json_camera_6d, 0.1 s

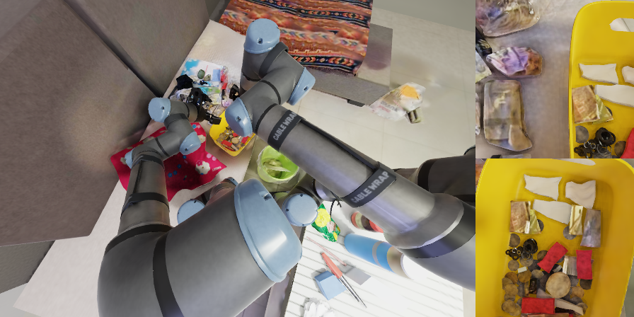R 35 -206 623, -6 22 97, 88 48 -5, 88. L -121 -217 730, 41 -21 89, 81 54 -25, 88. Camera 785, 3 -28 -96
{"right": {"position": [0.035, -0.206, 0.623], "rotation": [0.477, -0.851, 0.220, 0.877, 0.479, -0.048], "gripper": 0.088}, "left": {"position": [-0.121, -0.217, 0.730], "rotation": [0.425, -0.818, -0.387, 0.807, 0.536, -0.248], "gripper": 0.088}}

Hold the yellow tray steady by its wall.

{"right": {"position": [-0.002, -0.181, 0.653], "rotation": [0.558, -0.792, 0.248, 0.830, 0.542, -0.136], "gripper": 0.088}, "left": {"position": [-0.121, -0.217, 0.730], "rotation": [0.426, -0.818, -0.388, 0.806, 0.537, -0.248], "gripper": 0.088}}
